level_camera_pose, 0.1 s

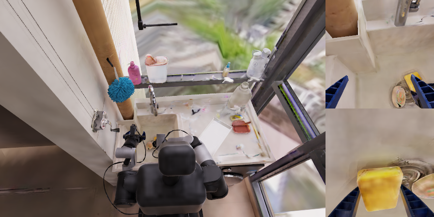R -74 1436 610, -9 93 36, -96 1 -27, 61. L -236 1198 596, 8 59 81, 100 -2 -8, 102. Camera 1293, -2 83 56, 100 3 0
R481859403491593536404501473061 L441799399508559581600498492102

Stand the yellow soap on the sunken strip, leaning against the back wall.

R484851403491593536404501473020
